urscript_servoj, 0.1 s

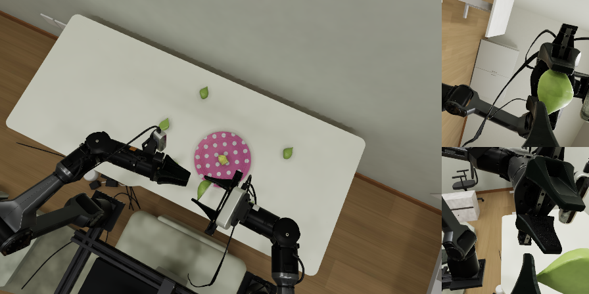R joints 22 80 -58 89 67 -101, 223 -6 427, 0 99 -14, 100 -1 -9, 55. L joints -13 72 -53 -89 68 -2, 229 51 431, 12 -99 -10, 30 -6 95, 46. Camera 234 -54 1097, 16 8 -98, 46 -89 0
servoj([0.3904, 1.3921, -1.0122, 1.5477, 1.1638, -1.7705]) # right
rq_move(113) # right
servoj([-0.2349, 1.2489, -0.9260, -1.5461, 1.1791, -0.0418]) # left
rq_move(137) # left

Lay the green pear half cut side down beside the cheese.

servoj([0.3942, 1.3989, -1.0206, 1.5535, 1.1724, -1.7716]) # right
rq_move(130) # right
servoj([-0.2291, 1.2448, -0.9266, -1.5499, 1.1967, -0.0348]) # left
rq_move(135) # left
